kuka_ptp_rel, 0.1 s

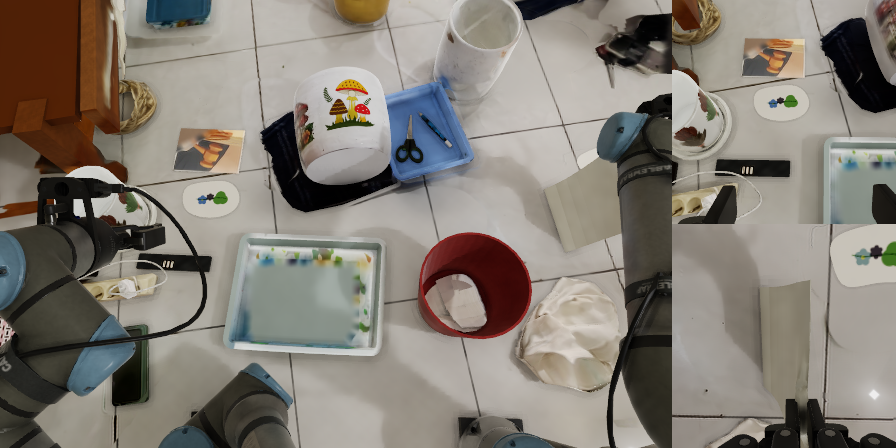R joints -103 -106 -85 -81 90 -24, 548 -570 247, -1 0 -100, 19 -98 0, 9. L joints -46 -55 -109 -86 73 41, 373 369 432, 47 0 -89, -1 -100 0, 88. Camera 147 4 1117, 33 4 -94, 2 -100 -4

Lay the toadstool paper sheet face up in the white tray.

R: PTP_REL {A1 0.10, A2 0.16, A3 0.29, A4 -0.50, A5 0.00, A6 0.11}
R: GRIP(0.0)
L: GRIP(87.6)
